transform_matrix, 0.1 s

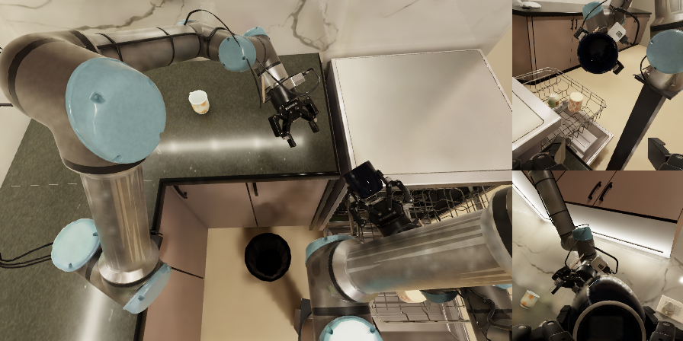R 369 -274 1030, 60 74 29, 58 -66 48, 74. L 460 -106 1006, -52 -65 -55, -84 52 17, 88. Camera 33 -155 1662, 40 21 -89, 33 -94 -7
right matrix: -0.550 0.581 0.600 0.369 0.119 -0.657 0.745 -0.274 0.827 0.481 0.292 1.030; gripper: 0.074
left matrix: -0.176 -0.836 -0.520 0.460 -0.550 0.522 -0.652 -0.106 0.816 0.171 -0.552 1.006; gripper: 0.088

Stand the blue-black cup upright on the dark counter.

right matrix: -0.550 0.581 0.600 0.369 0.119 -0.656 0.745 -0.274 0.827 0.481 0.292 1.030; gripper: 0.034
left matrix: -0.137 -0.797 -0.588 0.423 -0.356 0.593 -0.722 -0.192 0.924 0.111 -0.365 1.036
